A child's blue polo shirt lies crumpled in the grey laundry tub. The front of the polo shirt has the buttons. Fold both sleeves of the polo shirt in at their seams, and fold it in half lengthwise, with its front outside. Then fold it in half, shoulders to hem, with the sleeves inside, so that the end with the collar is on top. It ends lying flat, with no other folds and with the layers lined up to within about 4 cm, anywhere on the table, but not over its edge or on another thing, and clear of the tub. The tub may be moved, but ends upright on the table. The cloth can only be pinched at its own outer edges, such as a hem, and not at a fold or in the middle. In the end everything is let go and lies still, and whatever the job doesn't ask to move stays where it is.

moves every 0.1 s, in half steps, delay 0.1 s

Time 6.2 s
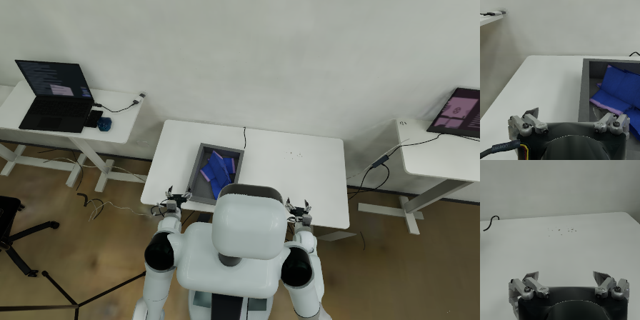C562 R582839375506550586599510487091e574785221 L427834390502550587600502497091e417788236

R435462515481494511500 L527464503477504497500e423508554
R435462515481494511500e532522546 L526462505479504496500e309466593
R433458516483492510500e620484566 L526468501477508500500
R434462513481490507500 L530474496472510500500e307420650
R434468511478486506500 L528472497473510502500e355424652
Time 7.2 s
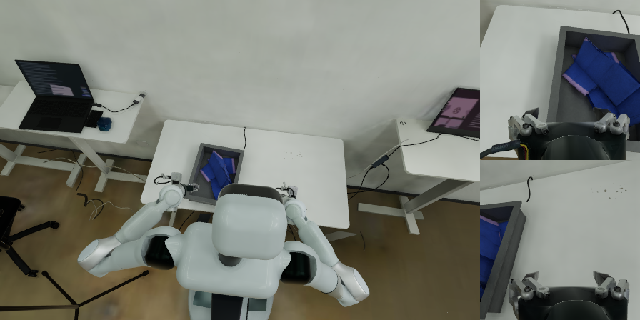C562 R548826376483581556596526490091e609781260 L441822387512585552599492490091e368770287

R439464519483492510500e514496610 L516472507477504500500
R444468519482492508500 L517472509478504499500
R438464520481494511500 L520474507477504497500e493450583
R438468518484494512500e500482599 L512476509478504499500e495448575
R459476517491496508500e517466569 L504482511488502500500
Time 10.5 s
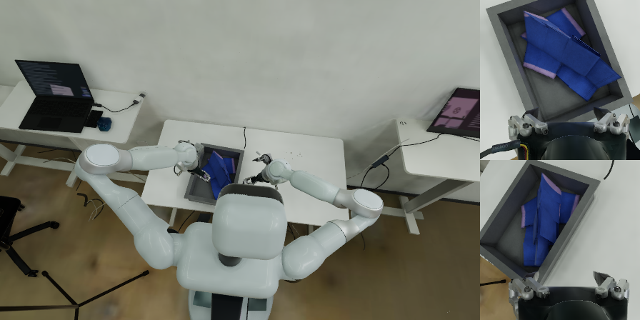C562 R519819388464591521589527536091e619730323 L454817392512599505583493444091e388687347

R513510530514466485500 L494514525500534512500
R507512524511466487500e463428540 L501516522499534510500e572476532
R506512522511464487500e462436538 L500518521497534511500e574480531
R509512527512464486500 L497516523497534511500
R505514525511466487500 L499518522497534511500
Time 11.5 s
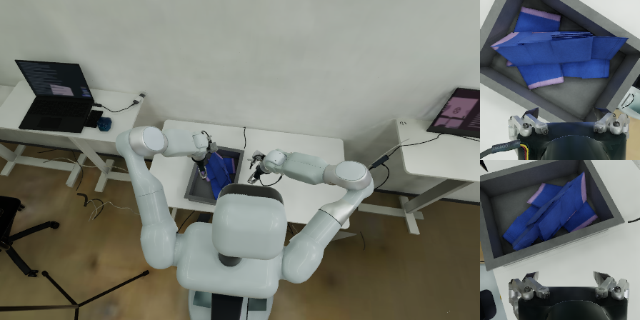C562 R522825401470593519551499586091e603703339 L454824404496600498531500405091e422678361

R502514524510466489500 L503518521495534507491e566506517
R501516522510464489500e445464530 L498516524496534509491
R505512520508472490500e448462526 L501516522492534507487
R508508514506480490500 L503516521492534507491
R502504508501490495500 L502516524494534506488e508532518
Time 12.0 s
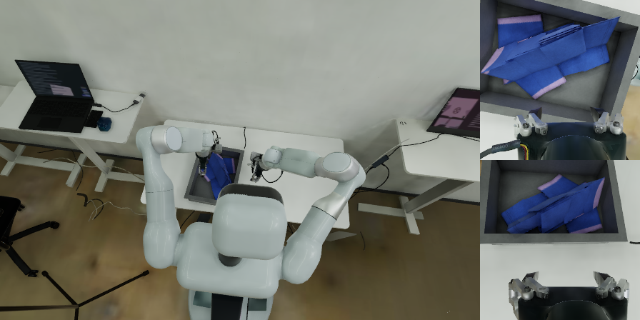C562 R523828406472594519524487596091e593697345 L455828409489599495500495400078e435681365

L503516521491536505492e497538518
L509518520490534503489
Re486486504 L511518523491534505492
Re484484505 L509518523491534505488e501542518
L504516523490534503492e485548518
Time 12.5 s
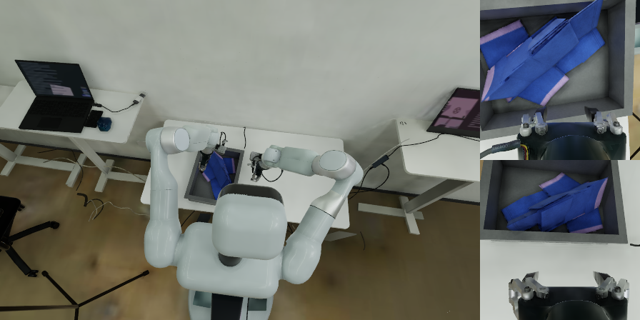C562 R523829407473594518521487597091e591696346 L455831414481598492468486406061e439689369

L511518519488532500488
L510518522490534503492
L506518522489534504488e506548515
L503516521489532504492e495554515
Re488486503 L510518522487530501489
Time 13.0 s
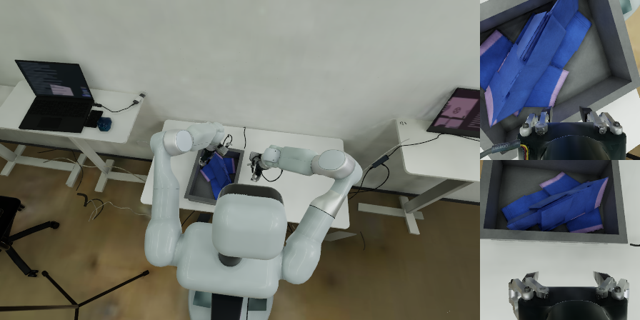C562 R523829407473595518521487597091e590695346 L456835419474596488441475423044e440700373

Re486486504 L512518521487534501492
L505526520489528502491e503552510
L498532513492522502495e492556510
L498540501495510499500
L497538495
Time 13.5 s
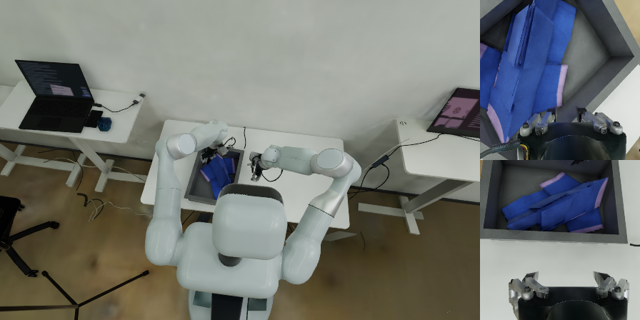C562 R523829407473595518521487597091e588693346 L456841424469594486425467443032e440712375

L494532497500502500500
L494524497e482528501
L496518498e478528501
L501516495
L501516497
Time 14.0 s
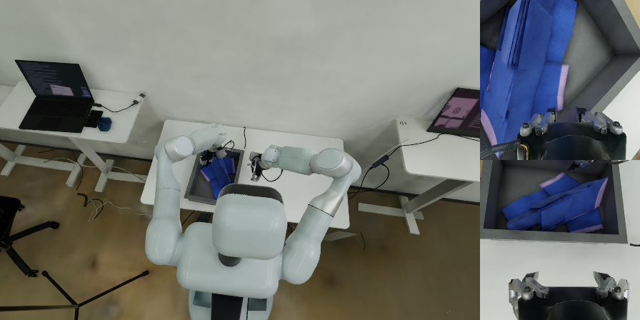C562 R523829407473595518521487597091e588693346 L454847423469594486425467444032e437718376

Re491492501 L496516498
Re489490502 L496516498
L496514498e486522499
L499510498e486518499
L504506495
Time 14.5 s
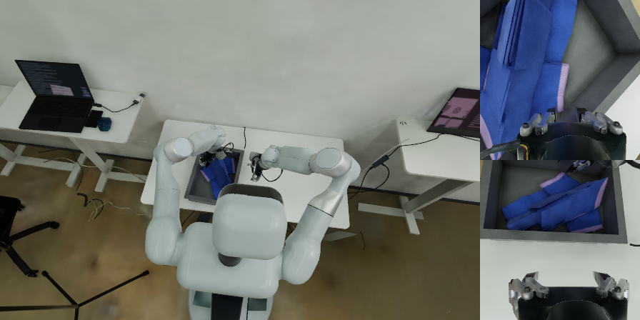C562 R523829407473595518521487597091e587692347 L453850423469594486424467444032e436721376

L504502500
hold
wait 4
L495520499
L487534498500502500500
L485536495
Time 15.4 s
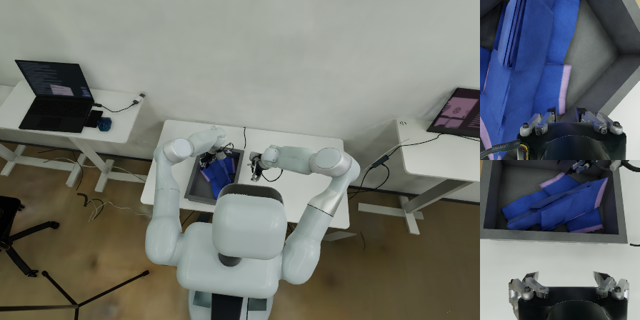C562 R523829407473595518521487597091e586692347 L453853423469594486424467444032e435723376

L487528498
L488522500e487530498
L491520501e485528497
L496518498
L495514499
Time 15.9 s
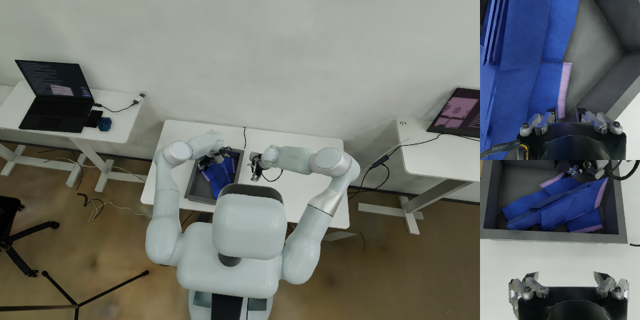C562 R523829407473595518521487597091e586692347 L451859422469594486424467444032e434729376

L494514501
L494512501
L496510500500500500488
L497508499500500500488e492516498
L500504500500500500472e492514498
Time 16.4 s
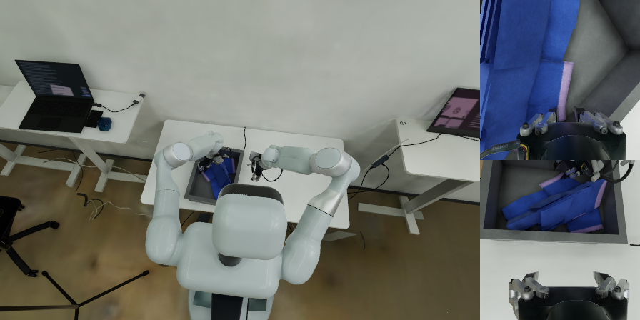C562 R523829407473595518521487597091e586692347 L450862422469594486424467444025e434731375

L501502497499498498478
L498500501500500500490
L497500502500500500490
L498500501500500500490
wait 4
L497492499
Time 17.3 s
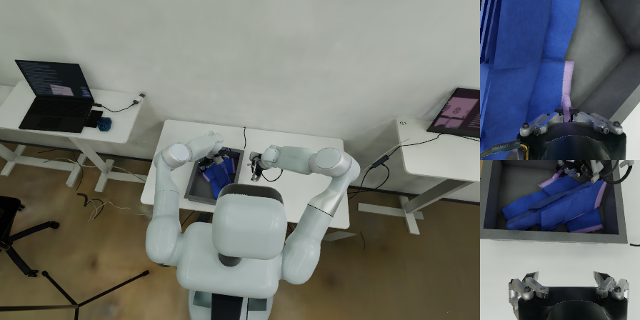C562 R523829407473595518521487597091e586692347 L450862422469594486424467445010e432732375

L498482501502500499490
L499466503506500499490
L502456503510502497490
L502442503512504497490
L501434502512504497490
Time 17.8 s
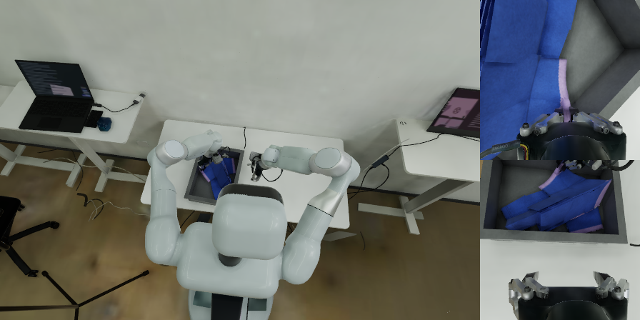C562 R523829407473595518521487597091e586692347 L449855422470595491423471443010e427725375

L504428502516504495490e443444485
L505426504518504494490e438448481
L509444499513502495490
L511444503514504496490
L506436503516506495490
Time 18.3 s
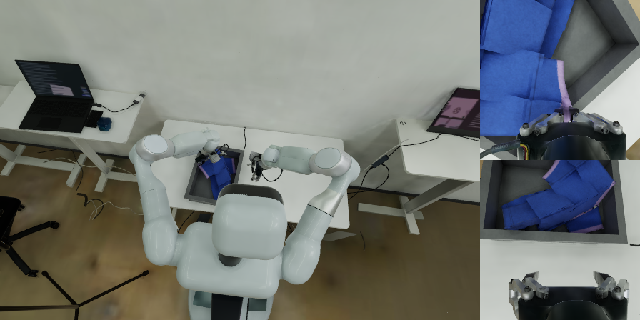C562 R523829407473595518521487597091e586692347 L449839423473596505422481441010e415711371

L506428506519504493490
L504428507520504495490
L506428506520506495490
L509428507522506494490e453468467
L507430508522504494490e452474466
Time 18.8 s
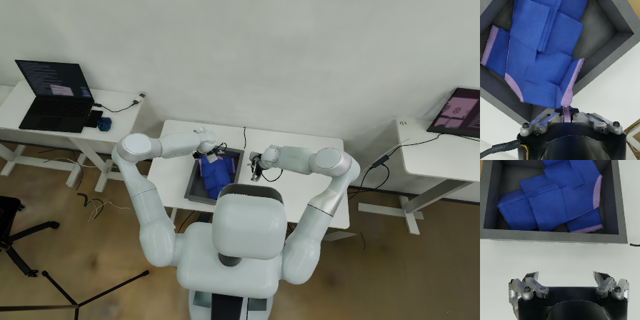C562 R523829407473595518521487597091e586692347 L449821426478595523419495441010e405700364

L510430506522504494490
L509430511524506493490
L509430511524506493490
L505430513525504495490
L508430514523506496490
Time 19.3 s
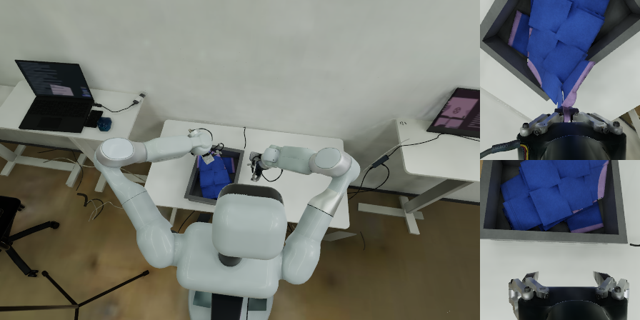C562 R523829407473595518521487597091e586692347 L450804430483588544418512445010e394693355

L507430512522506494490e463494468
L506428515525504495490e462500467
L508430514524504493490
L510430513524504493490
L507426517525504495490
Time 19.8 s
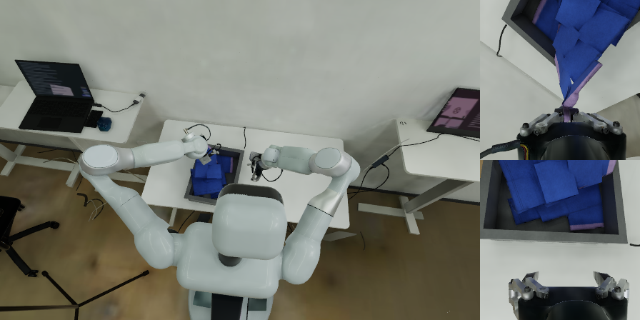C562 R523829407473595518521487597091e586692347 L451786434489578562417527452010e385691347

L509428516523506496490
L506426518523504496490
L507426519523504496490e472514477
L508426518525504495490e472522479
L507460508513502495490
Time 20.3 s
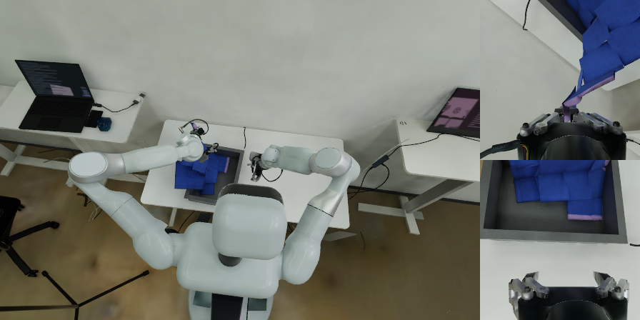C562 R523829407473595518521487597091e586692347 L452767439494562578416540462010e380691341

L507460508511502496490
L506436518519504496490
L508422521523504496490
L507452512514502496490e487520494
R492502502 L507452512512502497490e485526495
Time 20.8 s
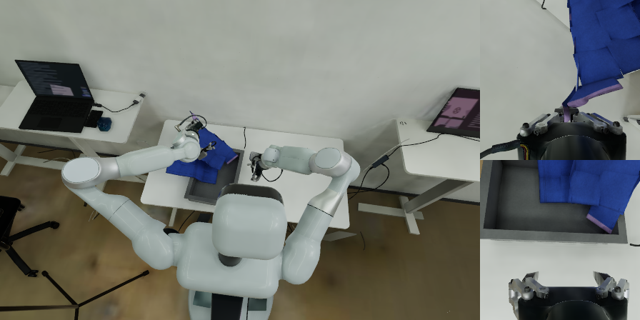C562 R523829407473595518521487597091e586692347 L452753443497550586417547470010e376692337

R485504502 L506442515517504497490
R480506502 L507428519521504497490
R487506501 L504454511514502496490
R478508501 L507450512514502496490e491518496
R467510503 L506436518517504497490e489522497
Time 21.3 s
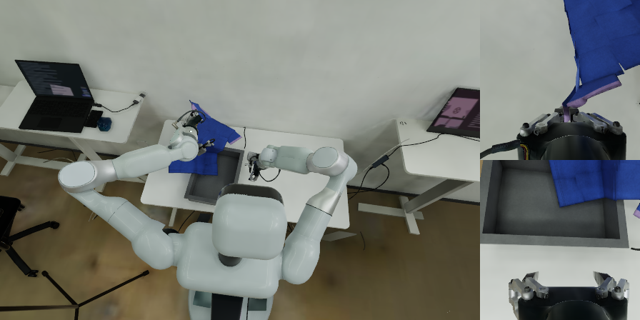C562 R520829407473594519521487597091e584693348 L453740446500538592418553478010e373695336

R458512504 L507428519519504496490
R472508503 L504452514512502497490
R473508502 L504450514512502497490
R468510505 L504434519517502497490e495518503
R458512504 L503420521520502495490e496522505
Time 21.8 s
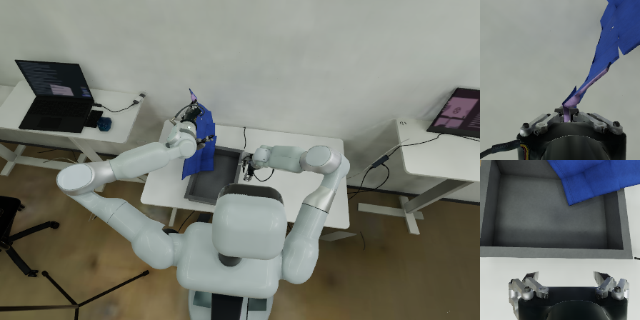C562 R512831408473594519521487597091e580695351 L454726450503526597419557487010e372698335

R470510501 L504454514511500496490
R469510502502500499500e492522510 L504452514512502497490
R459512505e488528514 L506436518517502497490
R454512501 L503438517515502498490e500516507
R453514502 L506440515515502498490e501520509
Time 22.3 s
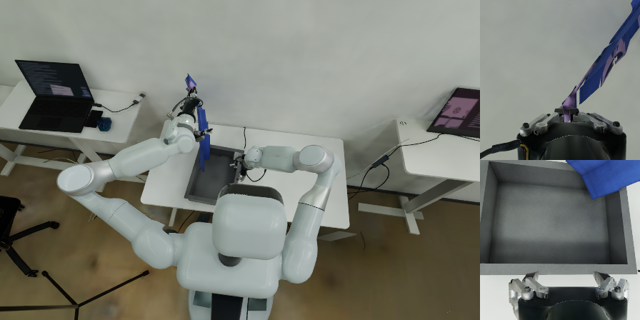C562 R503834409474594520521486597091e575700355 L455711455505513599420560496010e371700336

R452514505 L502446515514502496490
R459512501 L503458512510502497490
R466510501 L503468510508500498490
R470510504 L507472508508502498490
R469508502 L506474506506502499490e501518509
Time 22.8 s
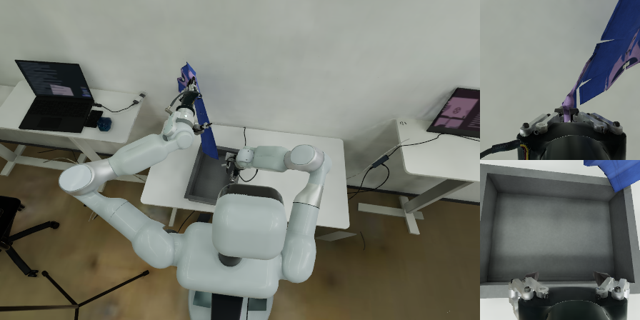C562 R494836411474594520521486597091e569704358 L455701458506503600421562502010e372703337

R475508501e492520507 L500480504504500500490e501522509
R480506502e496518505 L500484504504500500490
R482506501 L502486503
R485506502 L504486502503502498490
R484506500 L505484501
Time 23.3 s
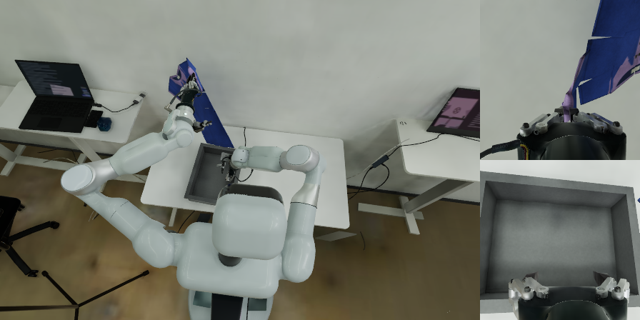C562 R489838411474594520521486597091e566707359 L455697459506500600422562505010e372705338

R484504500 L502486503504500500490
R488504500 L502488503e501518506
R494502501 L505492501e501518506
L504498500
L502496499
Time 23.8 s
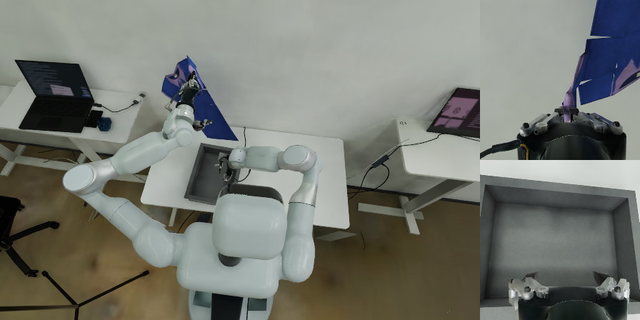C562 R486838412474594520521486597091e564708360 L455695459506498600422562506010e372707339

L502496499
L502496499
hold
hold
hold
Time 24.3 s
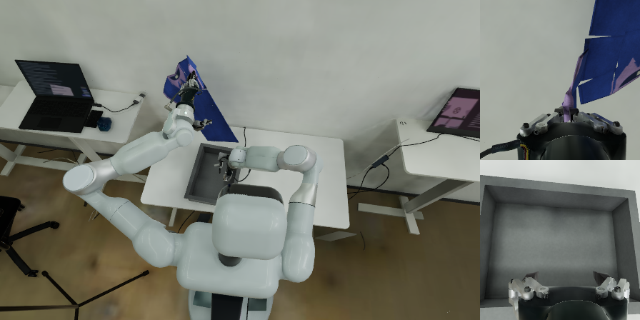C562 R486838412474594520521486597091e564708360 L455695459506498600422562506010e372707339

hold
hold
hold
hold
hold
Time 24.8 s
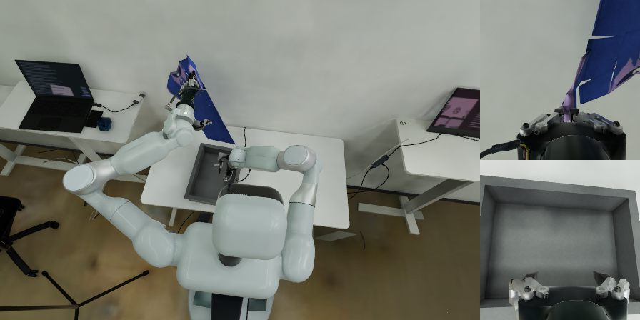C562 R486839412474594519521486597091e564708360 L455695459506498600422562506010e372707339

hold
hold
hold
hold
hold
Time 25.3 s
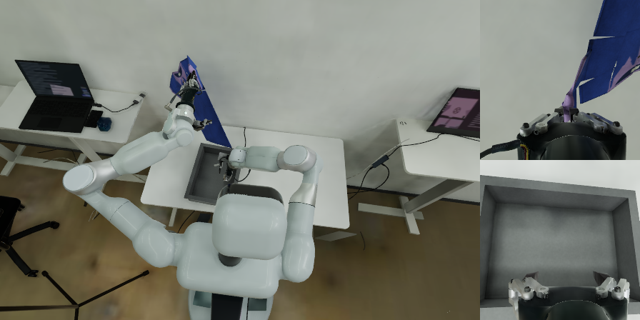C562 R486839412474594519521486597091e564708360 L455695459506498600422562506010e372707339

hold
hold
hold
hold
hold
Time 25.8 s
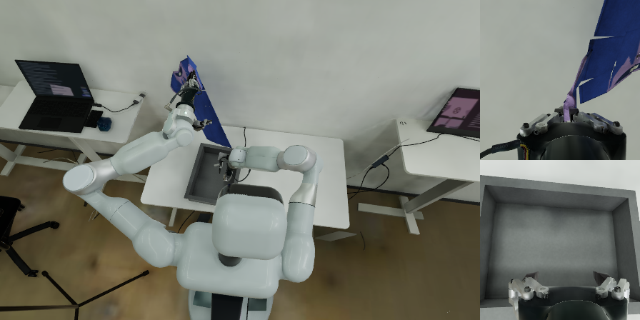C562 R486839412474594519521486597091e564708360 L455695459506498600422562506010e372707339

hold
hold
hold
hold
hold
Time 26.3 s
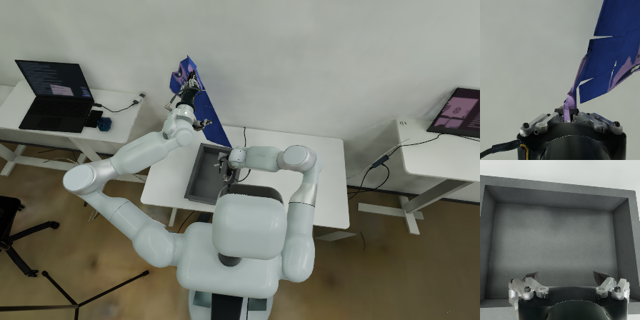C562 R486839412474594519521486597091e564709360 L455695459506498600422562506010e372707339

R508520498
R514542496
R525562492
R533568492
R529552494e524544498
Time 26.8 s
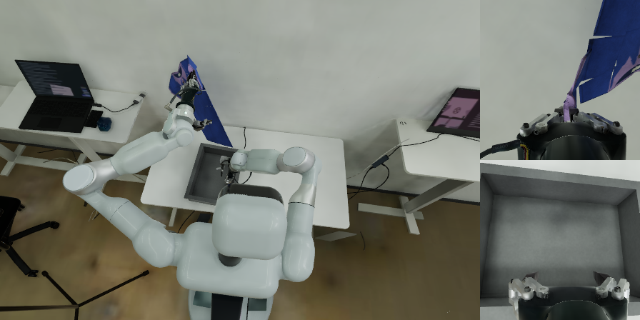C562 R488847411473594520520486597091e565713361 L455695459506498600422562506010e372707339

R531538493e532538495
R533532492
R549524492
R560516488
R579512488500500496500
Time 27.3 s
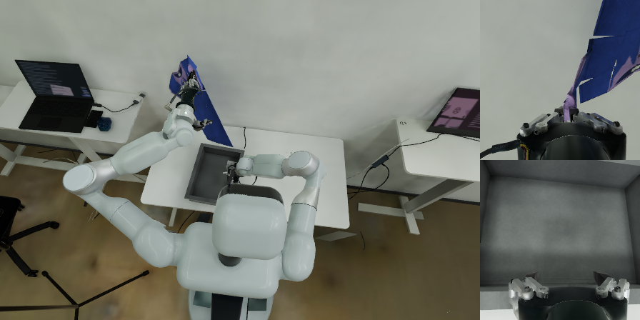C562 R496855409472594520520486597091e571720359 L455695459506498600422562506010e372707339

R591510489500500493500
R570506494e544496484
R570506494e543498482
R577504492498502497500
R578506491498500492500
